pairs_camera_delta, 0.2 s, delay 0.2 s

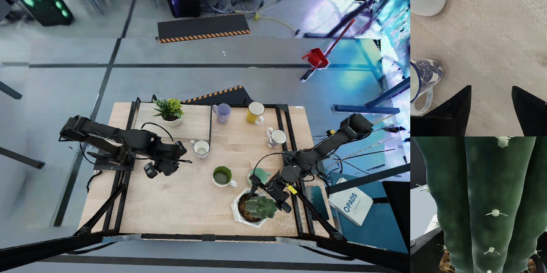R 207 278 684, -66 75 4, -72 -65 25, 71. L -145 125 764, 28 45 85, -79 61 -6, 35. Camera 932, 0 -41 -91

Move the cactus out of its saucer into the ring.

R: position x=-1 y=-12 z=-14 rotation rx=-0.9 ry=-1.5 rz=+0.5 grip=-26 | L: position x=+0 y=+0 z=+0 rotation rx=+0.0 ry=+0.1 rz=+0.0 grip=+1
